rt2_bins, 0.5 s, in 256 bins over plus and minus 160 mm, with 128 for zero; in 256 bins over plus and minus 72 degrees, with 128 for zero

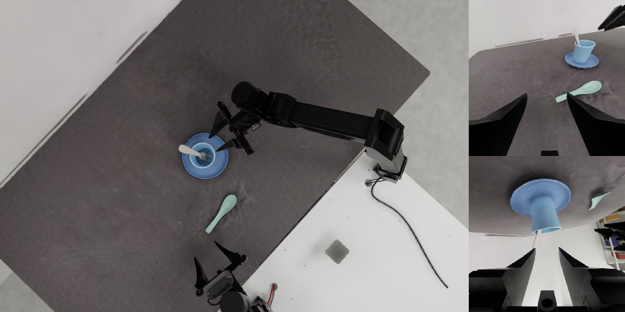R 446 14 136, 19 87 -46, -94 29 16, 42. L 246 265 97, 88 -13 -45, -19 -98 -9, 71. Camera 340 51 1092, 4 -5 -100, -73 -68 0

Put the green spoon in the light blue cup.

0 89 58 142 73 64 164 25 149 101 114 146 174 61 142
